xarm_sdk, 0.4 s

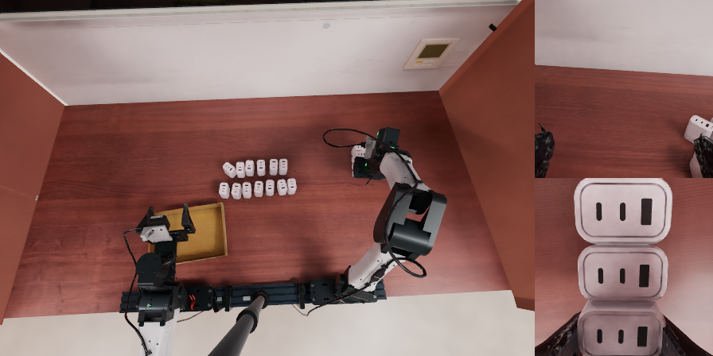R 389 -376 46, 24 -4 -97, -15 -99 0, 43. L 243 253 187, 99 5 -10, 5 -100 2, 93. Camera 49 -18 915, 36 -2 -93, -5 -100 0
right.set_servo_cartesian([388.9, -375.5, 46.3, 180.0, -13.8, -8.6])
right.set_gripper_position(393)
left.set_servo_cartesian([242.8, 253.0, 187.2, 169.8, -84.1, 13.2])
left.set_gripper_position(850)

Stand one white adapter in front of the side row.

right.set_servo_cartesian([390.6, -376.8, 43.7, 180.0, -13.8, -8.6])
right.set_gripper_position(279)
left.set_servo_cartesian([242.8, 253.0, 187.4, 169.8, -84.1, 13.1])
